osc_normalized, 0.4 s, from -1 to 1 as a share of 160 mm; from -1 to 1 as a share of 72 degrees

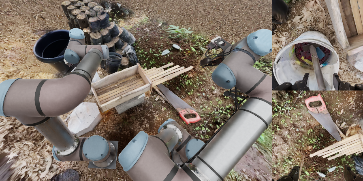R 374 -314 502, 48 -1 -88, -1 100 -2, 87. L 521 453 245, -4 20 -98, -99 -11 2, 51. Camera -131 47 1064, 52 2 -85, 4 -100 0

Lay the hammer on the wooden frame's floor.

[0.000, 0.000, 0.000, 0.000, 0.000, 0.000, -1.00, 0.022, 0.028, -0.056, -0.018, 0.015, 0.132, -0.04]
